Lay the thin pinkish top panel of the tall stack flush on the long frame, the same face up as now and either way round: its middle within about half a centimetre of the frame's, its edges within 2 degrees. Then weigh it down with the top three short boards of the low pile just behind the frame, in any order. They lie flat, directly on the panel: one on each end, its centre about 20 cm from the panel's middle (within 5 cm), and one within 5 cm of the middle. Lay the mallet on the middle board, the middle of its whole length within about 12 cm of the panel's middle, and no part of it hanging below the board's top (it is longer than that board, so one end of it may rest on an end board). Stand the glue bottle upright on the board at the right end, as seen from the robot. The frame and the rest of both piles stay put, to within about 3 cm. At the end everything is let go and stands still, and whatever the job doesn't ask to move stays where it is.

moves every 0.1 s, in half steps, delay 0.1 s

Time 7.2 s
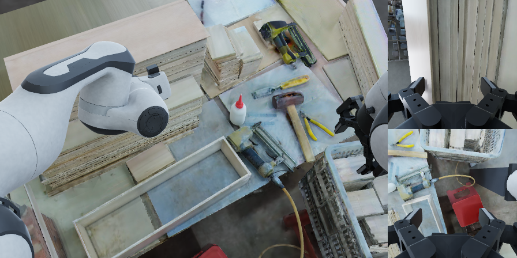C562 R578650316499600498529498404085e613565204 L447685389462554575524584452085e432589255

L508500479
L503498488
L498494499510500503500
L496490502516498508500
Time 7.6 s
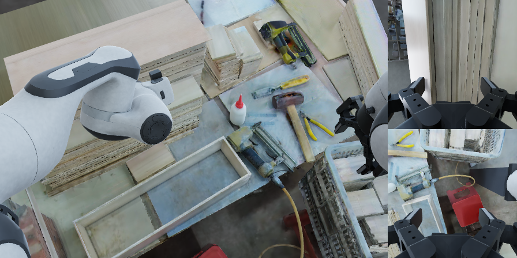C562 R578650316499600498529498404085e613565204 L448684387461552576523585454085e433587254

L498486503527500514500
L500482504532500517500
L496478502535500516500
L495480501535500516500
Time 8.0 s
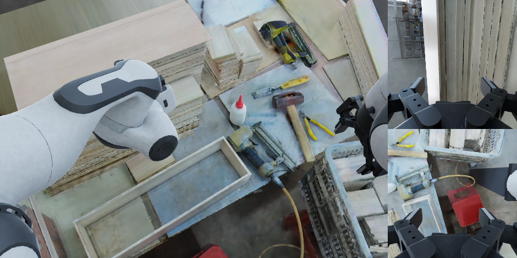C562 R578650316499600498529498404085e613565204 L448680387456530585513595473085e437587254

L497480505535500516500
L497484505533500515500
L500490504525500513500
L498490503520500510500
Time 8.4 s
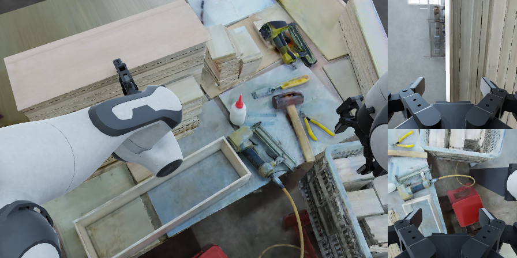C562 R578650316499600498529498404085e613565204 L447676388455505589502600496085e440589256

L496494502509500505500
hold
hold
hold
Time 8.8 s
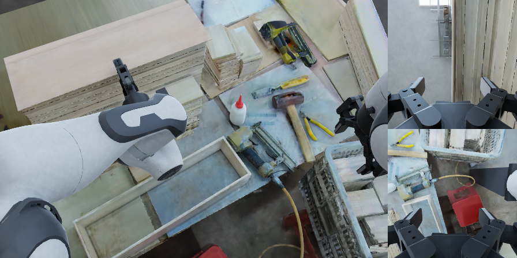C562 R578650316499600498529498404085e613565204 L447675389455500589500600500085e441590257

hold
hold
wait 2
L500500500500500500460
L500500500500500500460
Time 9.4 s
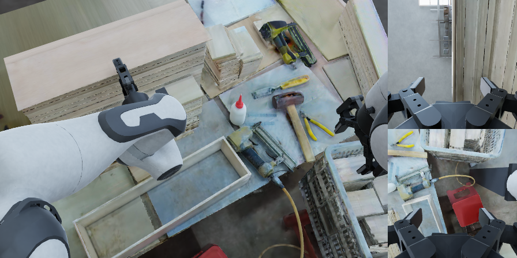C562 R578650316499600498529498404085e613565204 L447675389455500589500600499082e441590257

L500500500500500500460
L500500500500500500460
L500500500500500500460
L500500500500500500460
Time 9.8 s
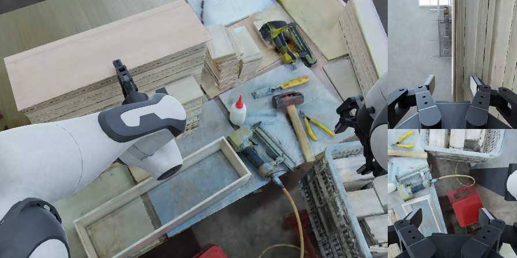C562 R578650316499600498529498404085e613565204 L447675389455500589500600499046e441590257

L500500500500500500460
L500500500500500500463
L500498500500500500472
L500498500500500500481
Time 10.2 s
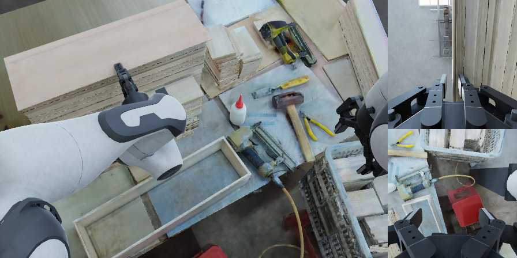C562 R578650316499600498529498404085e613565204 L447675389455500589500600499010e441590257

L500488500500500500490
L500476500
L504464493
L507460485
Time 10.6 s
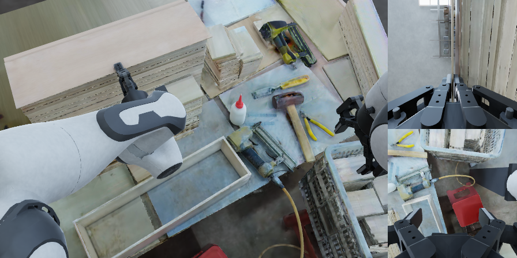C562 R578650316499600498529498404085e613565204 L447671389455500589500600499004e441588255

L512460472
L516458465
L510474476
L503490490
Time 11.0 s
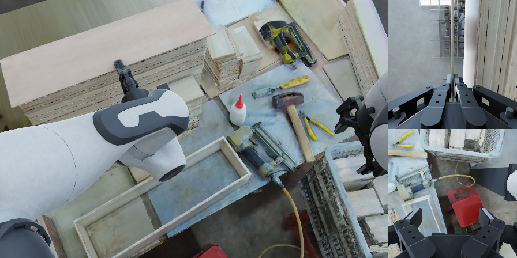C562 R578650316499600498529498404085e613565204 L450664383455500589500600499004e442583250

L496504502
hold
L503496502
hold
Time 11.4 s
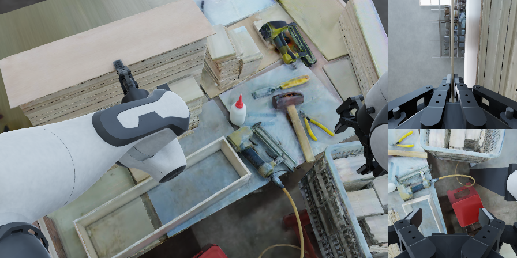C562 R578650316499600498529498404085e613565204 L450664384455500589500600499004e442582250

hold
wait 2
L509502477
L520504456500498500496
L529504436
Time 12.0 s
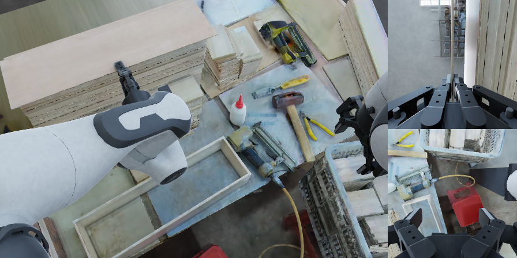C562 R578650316499600498529498404085e613565204 L451665379454501589499600499004e443580248

L531502433503496499496
L525504436
L525506436
L528504435500498500496
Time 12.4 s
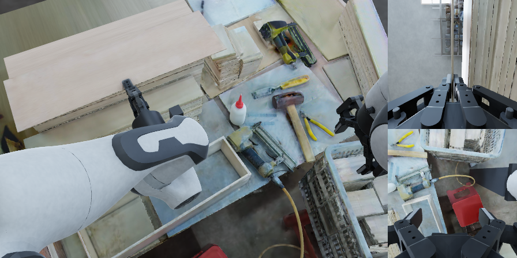C562 R578650316499600498529498404085e613565204 L458666366453500588500600500004e446576244

L529502433
L518502459
L514504462500496500496
L517506452
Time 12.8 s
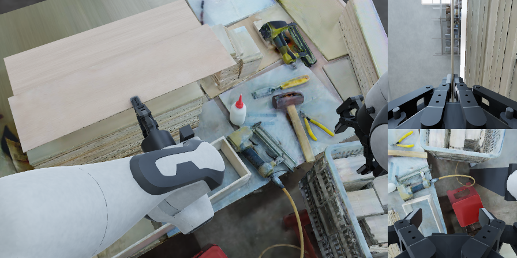C562 R578650316499600498529498404085e613565204 L462667356452499588499600500004e450573240

L532508431502496501496
L523500453
L513506463
L512514456
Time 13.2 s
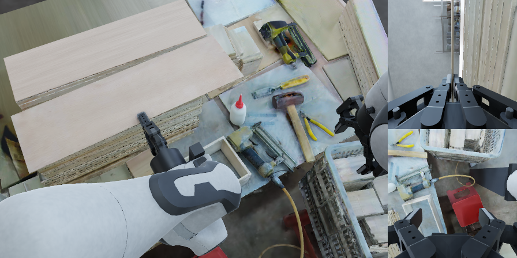C562 R578650316499600498529498404085e613565204 L467668346450498587499600501004e453572237

L529518433500498500496
L523506453
L517510464501496498496
L513522459
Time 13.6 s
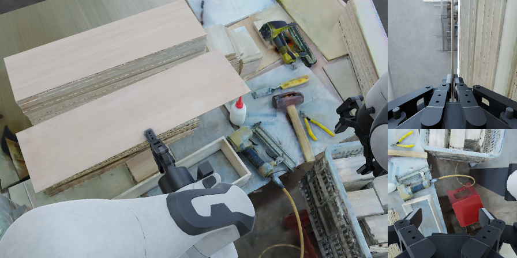C562 R578650316499600498529498404085e613565204 L472671336449498586499600501004e456572237

L528530438
L520518459
L512520468502496501496
L512532465
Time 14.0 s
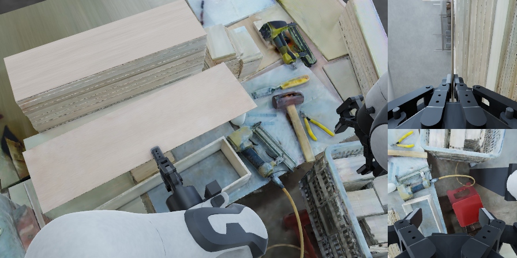C562 R578650316499600498529498404085e613565204 L476675326449498586499600501004e460574238

L527546444
L521526461
L511526474500496500496
L509540473
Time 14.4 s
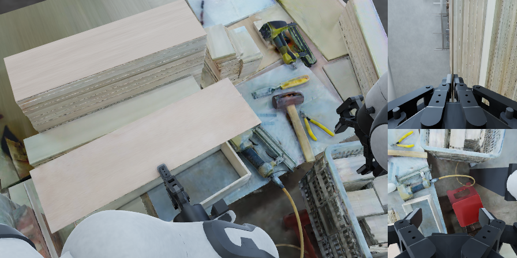C562 R578650316499600498529498404085e613565204 L480682318448498585498600502004e464579242

L521558454
L517534468
L511532481503496499496
L508546484
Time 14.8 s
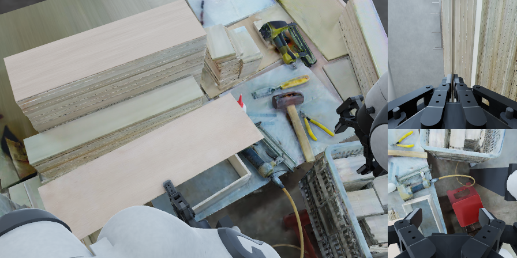C562 R578650316499600498529498404085e613565204 L483690311447498585499600502004e469586248

L515570467
L513542475
L507534488
L503546490
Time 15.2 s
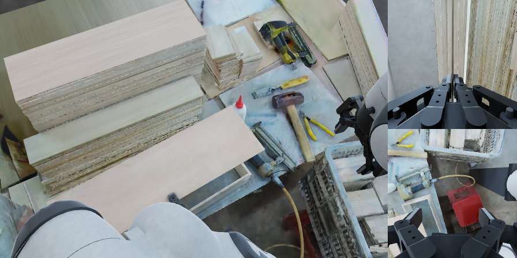C562 R578650316499600498529498404085e613565204 L486700306447497584499600502004e474596253

L507574476
L509548482
L509540494
L504550498
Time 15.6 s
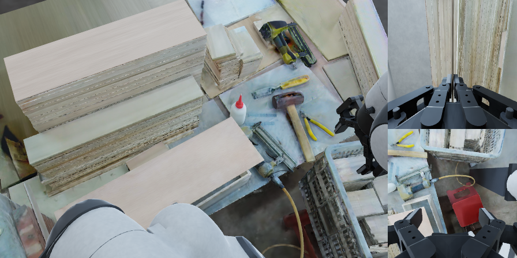C562 R578650316499600498529498404085e613565204 L488711303447497585499600502004e479606256

L503576490
L506550490
L507540497
L502550501
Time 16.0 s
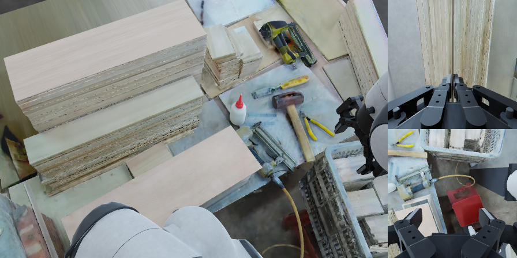C562 R578650316499600498529498404085e613565204 L489723301447497585499600502004e483617258

L499578497
L500552496
L507538497
L504538500
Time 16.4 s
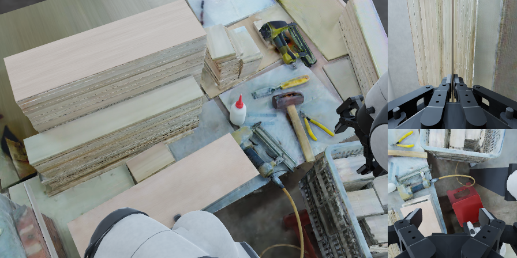C562 R578650316499600498529498404085e613565204 L489734301447497585499600502004e486626259

L499556497
L500550496
L504524498
L503514502
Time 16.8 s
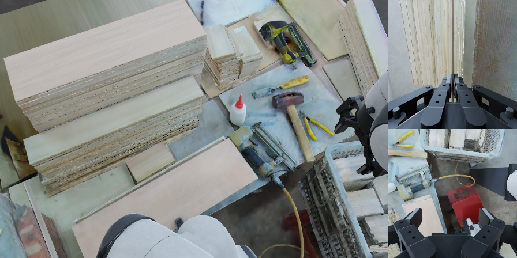C562 R578650316499600498529498404085e613565204 L489743300446498584499600502004e488633259

L499518502
L498524499
L501522498
L503516499
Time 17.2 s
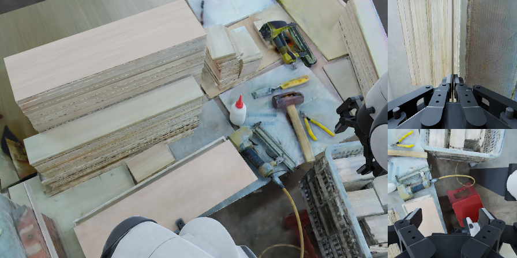C562 R578650316499600498529498404085e613565204 L489747300446498584499600502004e489636258

L500516500
L500516500
L500516500
L500508500
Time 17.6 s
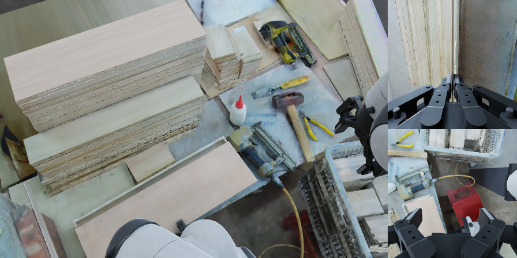C562 R578650316499600498529498404085e613565204 L489750300446498584499600502004e489638258

L500504500
hold
hold
R494512499499506502460 L501502498500498500514
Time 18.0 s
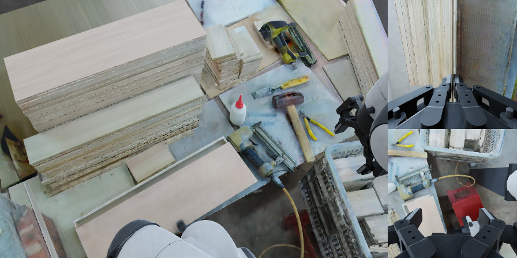C562 R578650316499600498529498404085e613565205 L489750300446498584499600502004e490639258

R488524497497510501460 L503504495500498500509
R477542495495516501460 L513504478500498500508
R471550499495522501460 L524506461
R467556496495524501460 L528502454486500492500
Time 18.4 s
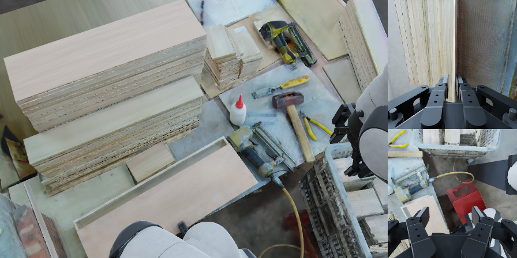C562 R574657315498600495517495402055e612564208 L492750296446498584499600502013e490637258

R467560496495524501460 L526500457473500483500
R465560495493526503460 L504494481465498477500
R466560498493526503463 L488494497465498477500
R467560496493526503472 L478506498466500479500
